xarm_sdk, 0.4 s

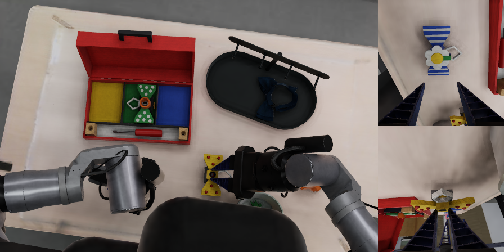R 239 -41 59, -5 63 -77, -100 -6 2, 22. L 184 123 71, 0 0 -100, 99 -14 0, 62. Camera 137 10 1222, 18 2 -98, 14 -99 0
right.set_servo_cartesian([239.4, -40.5, 59.5, 178.7, 39.4, -87.4])
right.set_gripper_position(181)
left.set_servo_cartesian([184.0, 122.5, 71.2, 179.8, 0.2, 81.8])
left.set_gripper_position(509)

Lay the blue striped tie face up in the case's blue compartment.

right.set_servo_cartesian([241.0, -42.3, 48.4, 180.0, 38.9, -85.6])
right.set_gripper_position(0)
left.set_gripper_position(513)
